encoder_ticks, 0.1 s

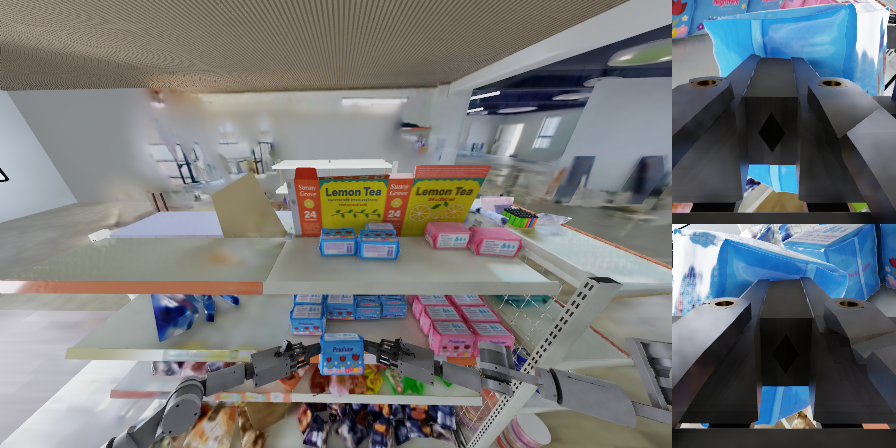R joints -81 49 44 -106 11 -5 48, 489 -88 133, 41 89 -19, 82 -45 -36, 0. L joints 94 92 -64 -107 -36 31 8, 478 73 134, 47 -83 -29, -72 -55 42, 0. Torso joints 138. Base. Camera 96 -1 779, 90 2 -44, 1 -100 -1
1121,2607,2544,837,2170,1991,2593,0,3113,3091,1315,828,1641,2398,2136,0,138,0,0,2048

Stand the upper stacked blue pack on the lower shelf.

1060,2653,2597,878,2108,1933,2524,0,3149,3107,1340,868,1677,2286,2219,0,138,0,0,2048
